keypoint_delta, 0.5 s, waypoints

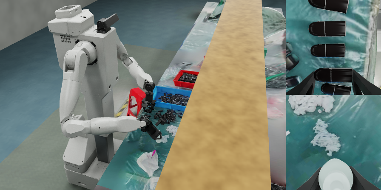R 106 1231 1299, 50 82 28, 50 -1 -87, 38. L 41 1274 1638, -7 98 -17, -94 0 35, 51. Camera 1307, 0 56 83, 100 0 0

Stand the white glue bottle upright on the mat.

R473487517502500496496501507 L530478506506500499496500504
